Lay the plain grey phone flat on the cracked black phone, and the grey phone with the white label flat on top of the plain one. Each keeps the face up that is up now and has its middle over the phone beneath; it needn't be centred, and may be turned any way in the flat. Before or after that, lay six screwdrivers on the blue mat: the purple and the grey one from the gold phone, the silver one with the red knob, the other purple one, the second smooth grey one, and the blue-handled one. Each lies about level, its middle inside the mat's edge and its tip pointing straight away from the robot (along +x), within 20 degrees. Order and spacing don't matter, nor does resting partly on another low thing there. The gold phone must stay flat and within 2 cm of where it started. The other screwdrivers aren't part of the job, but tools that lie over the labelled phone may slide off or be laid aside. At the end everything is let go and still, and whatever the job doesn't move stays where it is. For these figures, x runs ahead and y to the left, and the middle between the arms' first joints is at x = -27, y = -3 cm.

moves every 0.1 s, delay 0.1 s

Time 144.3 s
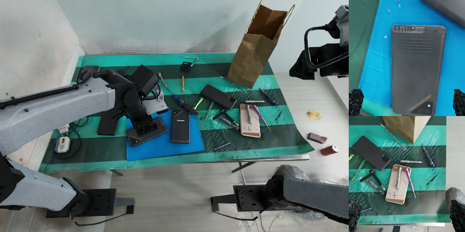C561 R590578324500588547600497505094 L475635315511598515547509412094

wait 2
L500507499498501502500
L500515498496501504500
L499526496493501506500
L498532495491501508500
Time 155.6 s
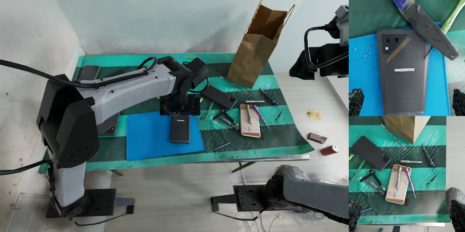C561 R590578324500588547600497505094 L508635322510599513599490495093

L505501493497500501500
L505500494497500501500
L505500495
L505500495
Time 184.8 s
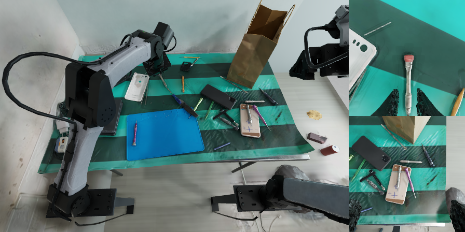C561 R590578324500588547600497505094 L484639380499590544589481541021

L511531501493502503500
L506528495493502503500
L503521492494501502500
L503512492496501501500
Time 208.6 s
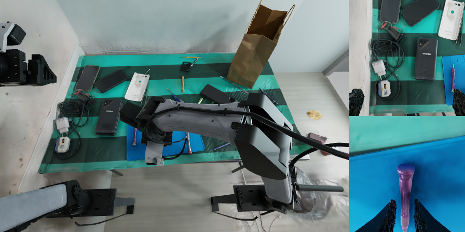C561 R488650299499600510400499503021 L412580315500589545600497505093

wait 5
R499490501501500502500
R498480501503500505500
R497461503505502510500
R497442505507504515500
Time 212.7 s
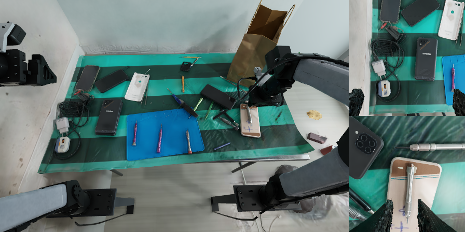C561 R582637335501599514600499500028 L412580315500589545600497505093

R500497500
R500497500
R500497500
R500497500
R500498500
R500498499
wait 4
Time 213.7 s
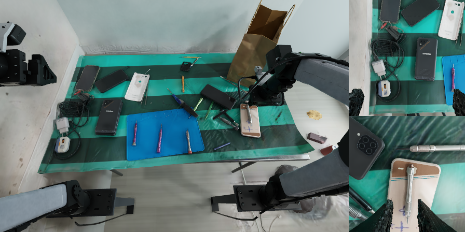C561 R582636336501599515600499500028 L412580315500589545600497505093

hold
R502510497496501500500
R504519495493502500500
R505528493490503500500
R505538491486503500500
R503539490486502500500
R502534491488502500500
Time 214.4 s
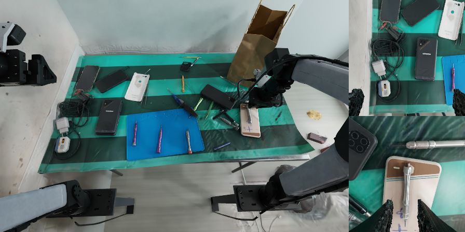C561 R583643334501600507600499499028 L412580315500589545600497505093

R501525493491501500500
R501521494492501500500
R501520495493501500500
R501518495494501500500
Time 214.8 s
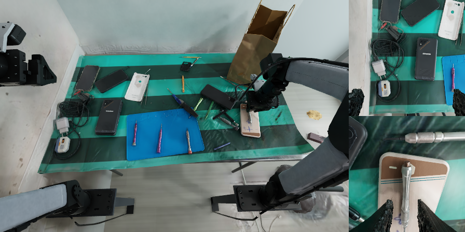C561 R583646333501600503600499499028 L412580315500589545600497505093

R501515496495501500500
R501514496495501500500
R501514497495501500500
R501514497495501500500
R501513497495501500500
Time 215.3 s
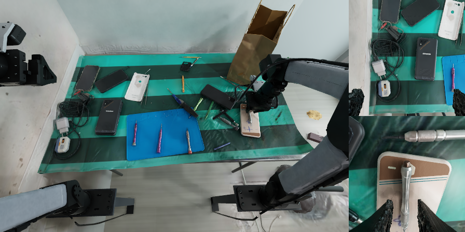C561 R583647333501600501600499498028 L412580315500589545600497505093

R500511496496501500500
R500506498
R500502499
hold
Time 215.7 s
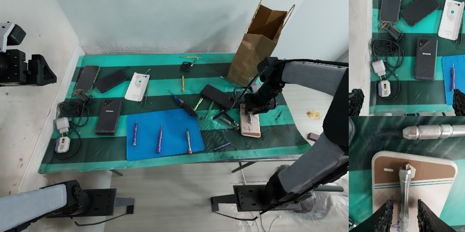C561 R583650332501600498600499498028 L412580315500589545600497505093

hold
R500501499500500499472
R500501500500500499472
R500501499500500500490
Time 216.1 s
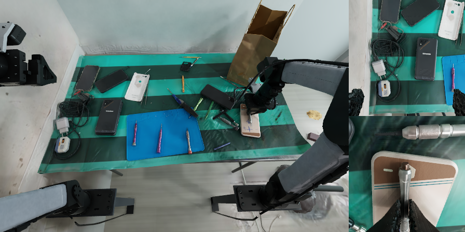C561 R583650332501600498600499497008 L412580315500589545600497505093

R500501499500500500492
R500501499500500500492
R500501499500500500492
R500493500502500499492
R500485502505500499492
R500474504509500499492
R500464507513499500492
R500462507514499500492
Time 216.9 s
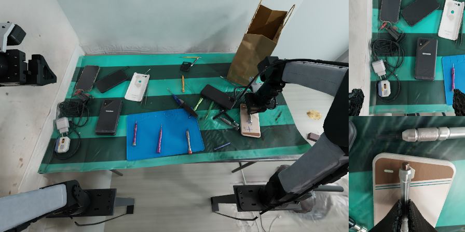C561 R583646334501600503600499497008 L412580315500589545600497505093

R500468505511499500492
R500481501507499499492
R500489499504499499492
R500491499503499499492
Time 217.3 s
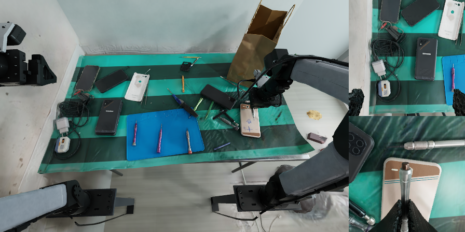C561 R583641335501600510600499497008 L412580315500589545600497505093

R500491498
R500491498
R500491498
R499492498
R499495498
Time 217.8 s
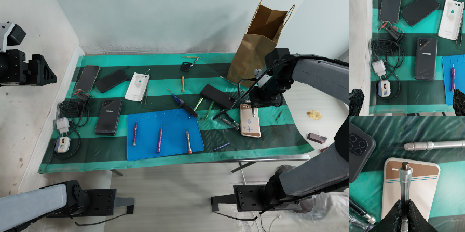C561 R583639335501599513600499497008 L412580315500589545600497505093

R500499498
R500502498
R500502499
hold
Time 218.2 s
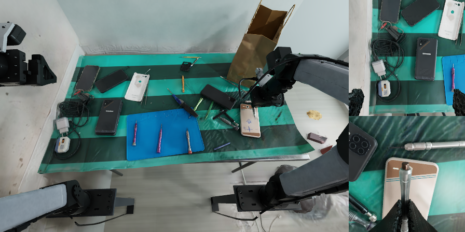C561 R583638335501599513600499497008 L412580315500589545600497505093

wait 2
R492499497499493500492
R483497495499486499492
R465493489498471498492
R448489483498458496492
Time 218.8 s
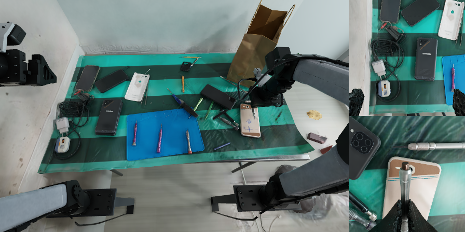C561 R579638335501599513600498507008 L412580315500589545600497505093

R435485477497446495492
R431484473497440494492
R431487472498437493492
R431487475499435493492
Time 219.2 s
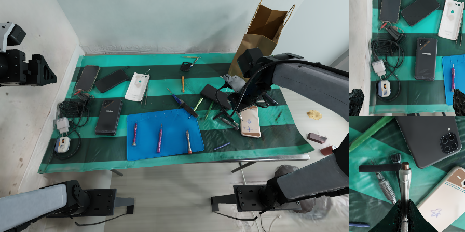C561 R556636326498600510578495563008 L412580315500589545600497505093

R430488480501434494492
R429491483502434495492
R429501482501434493492
R430509480500434492492
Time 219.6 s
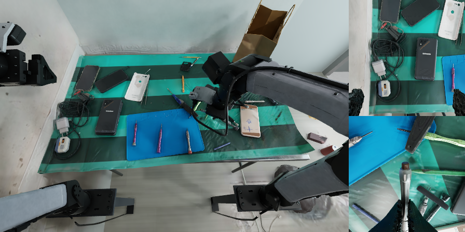C561 R530632319493599511519490598008 L412580315500589545600497505093

R429510480500433492492
R429509480501433493492
R428508481503433494492
R428509479503432494492
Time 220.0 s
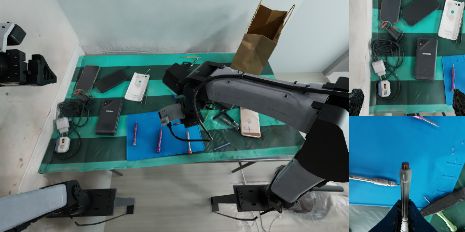C561 R505634312491599509452488587008 L412580315500589545600497505093

R430511478503432493492
R431513478503432493492
R443519479502439492492
R455525480501446491492
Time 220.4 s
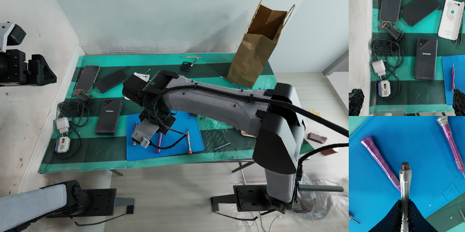C561 R479636305486599507408484537008 L412580315500589545600497505093

R478531484498462489492
R493535489496475488492
R505532492496486489492
R507528494496493490492
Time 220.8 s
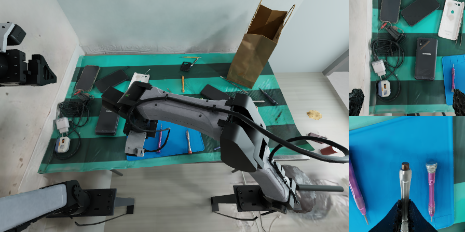C561 R473644302491600504401491507008 L412580315500589545600497505093

R507523495496496492492
R506522495496498492492
R506520495497498492492
R506518496497499493492
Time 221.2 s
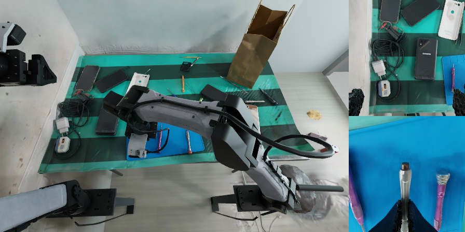C561 R473648302494600502400494504008 L412580315500589545600497505093

R505514496498499494492
R505512496498499494492
R505512496498499494492
R504512495497499495492
R504512495497499495515
R504512495498499495515
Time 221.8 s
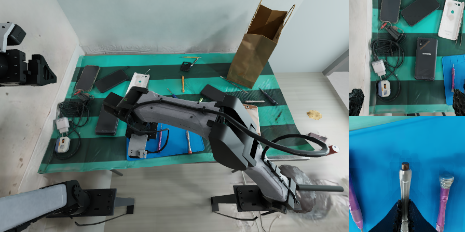C561 R473649302495600502400495504010 L412580315500589545600497505093

R505511496498499495512
R504507496499499496500
R503503497
R502501498
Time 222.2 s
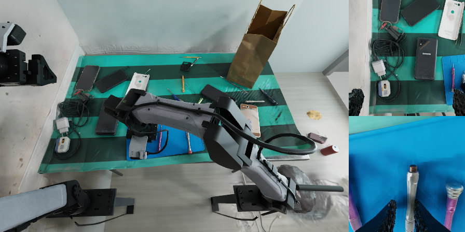C561 R474652300499600500400499504022 L412580315500589545600497505093

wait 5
R498490501501500503500
R497481502502500505500
R496463503504501509500
R495445504506501513500
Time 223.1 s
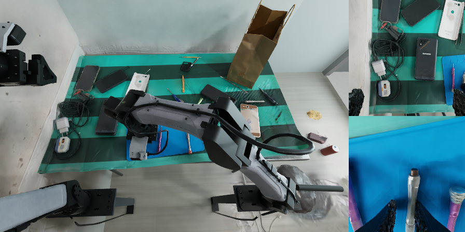C561 R475651300499600500400499503022 L412580315500589545600497505093

R510436506506506515500
R525435508506510516500
R548452512504517513500
R560468518503523513500
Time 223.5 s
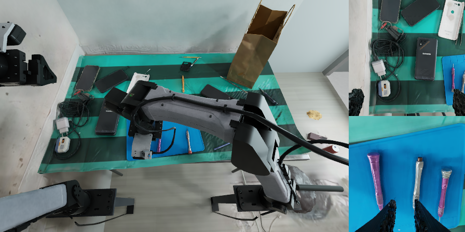C561 R482635299491600504401491506022 L412580315500589545600497505093

R568483523501528511505
R569488523501529511505
R565489521502528512500
R564489518502528513500
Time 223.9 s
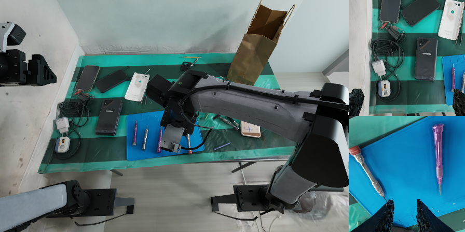C561 R510633304492600506406491532026 L412580315500589545600497505093

R564489517501527513500
R565490516501527513500
R565492514500526512500
R566494512500525512500
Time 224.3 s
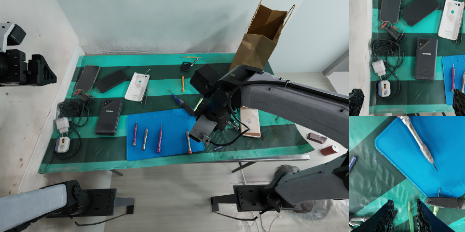C561 R536631310490599509420487558026 L412580315500589545600497505093

R566495511500524511500
R568497510500523511500
R566499514499525510500
R564502518497527510500
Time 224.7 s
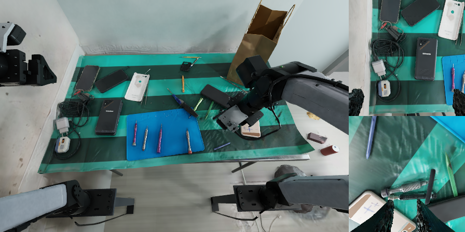C561 R561630316488599511443484581026 L412580315500589545600497505093

R557506530497526510500
R551509542498524510500
R545508557501520509500
R542507564503516508500
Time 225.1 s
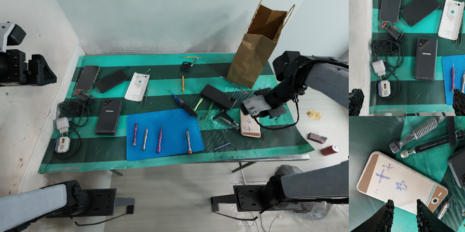C561 R582635326487599507470490595026 L412580315500589545600497505093

R538506566505515507500
R536506562505515507500
R527504547504514507500
R521502536503513507500
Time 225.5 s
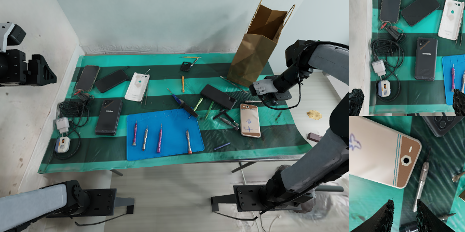C561 R595638346487599510483488598026 L412580315500589545600497505093

R512500522502511507500
R507499515501510506500
R502499507501508506500
R500498504501507506500
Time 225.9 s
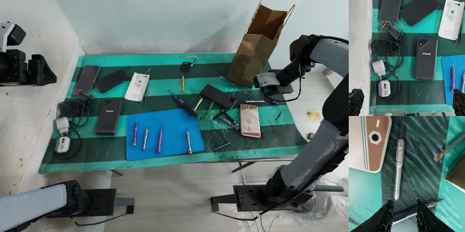C561 R599639352486598511489487599026 L412580315500589545600497505093

R500498503502506506500
R500498503502505505500
R500498504502505505500
R500498504502505505500
